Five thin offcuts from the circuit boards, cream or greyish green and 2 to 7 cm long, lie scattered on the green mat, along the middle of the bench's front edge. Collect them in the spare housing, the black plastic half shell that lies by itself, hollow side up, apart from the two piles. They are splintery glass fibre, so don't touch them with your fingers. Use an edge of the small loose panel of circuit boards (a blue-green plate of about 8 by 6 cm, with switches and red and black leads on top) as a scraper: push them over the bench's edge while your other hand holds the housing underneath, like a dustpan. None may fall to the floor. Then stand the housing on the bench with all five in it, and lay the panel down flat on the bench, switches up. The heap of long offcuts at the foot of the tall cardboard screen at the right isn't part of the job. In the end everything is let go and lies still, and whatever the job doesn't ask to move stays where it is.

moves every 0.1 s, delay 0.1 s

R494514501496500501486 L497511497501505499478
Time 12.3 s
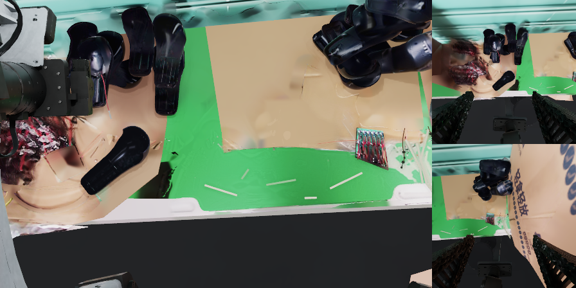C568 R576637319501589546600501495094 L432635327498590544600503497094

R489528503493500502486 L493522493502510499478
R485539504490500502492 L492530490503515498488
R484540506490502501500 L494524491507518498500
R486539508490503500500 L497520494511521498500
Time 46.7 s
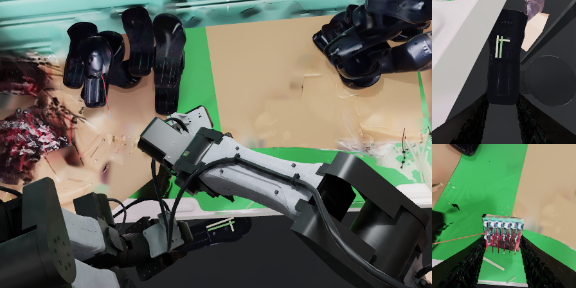C568 R485706323504591542592480534054 L461729291557579520535498406044

R499499493504501500490 L502498499
R499498495504501500490
R500498498
L500501498
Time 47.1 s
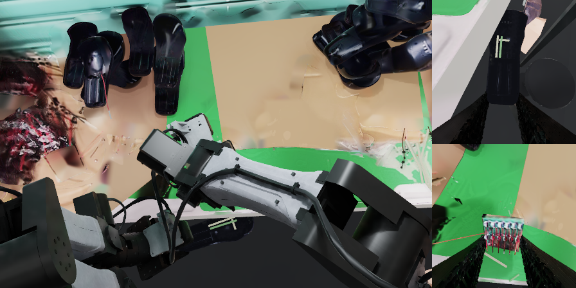C568 R485706321503590544592480534054 L462728291559578520534498406044

L500501498
L499502498
L499502498
L500502498
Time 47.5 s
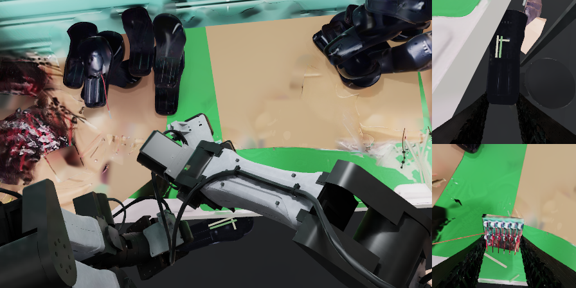C568 R485706322503589546592480533054 L462728291559578520534499406044

L500502498
L500502498
L500501498
L500501498
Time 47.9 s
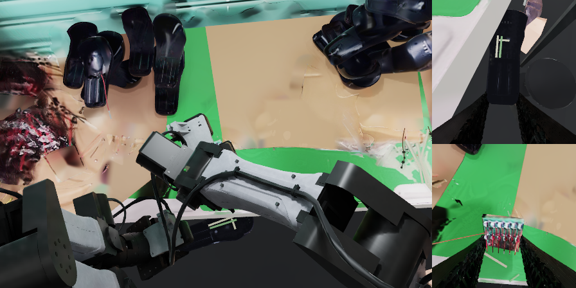C568 R485705322503589546592479533054 L462728291559578521535499406044

L499501498
hold
hold
R500508493
R499514488
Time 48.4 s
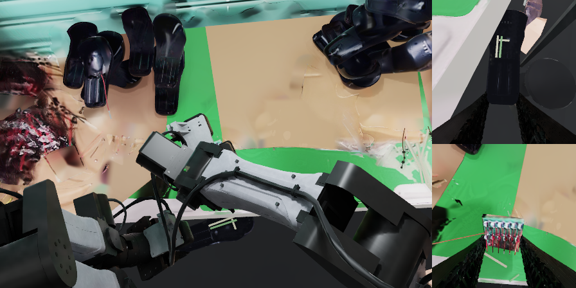C568 R485706321504589546592479533054 L462728291559578521535499406044

R499514481
R497509479
R498509474
R499510471
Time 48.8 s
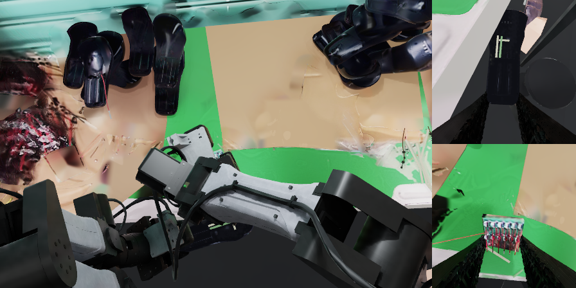C568 R484707316503587549592478533054 L462728291558579521535499406044

R501510470
R502511471497501500490
R503511473496501500490
R503511475496501500490
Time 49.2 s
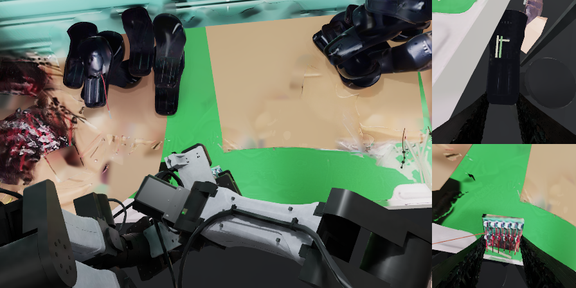C568 R484707309502586550592478533054 L462728291558579521535499406044

R504511475495501499490
R504511475495501499490
R505512474494501498490
R506512473494501498490
